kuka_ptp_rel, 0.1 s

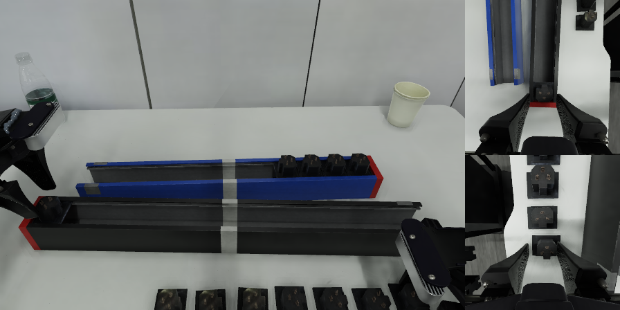R joints -1 91 -28 25 35 -112, 198 -253 19, 0 25 -97, 100 -1 0, 51. L joints 6 102 -67 -18 63 107, 323 278 92, -2 -28 -96, -100 3 1, 48. Camera 8 -5 435, 76 -1 -65, -1 -100 0

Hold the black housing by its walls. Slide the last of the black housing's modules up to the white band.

R: PTP_REL {A1 2.08, A2 -2.30, A3 -1.93, A4 -1.34, A5 3.33, A6 4.14}
R: GRIP(51.8)
L: PTP_REL {A1 0.00, A2 0.00, A3 0.00, A4 -0.09, A5 0.00, A6 -0.01}
L: GRIP(47.8)
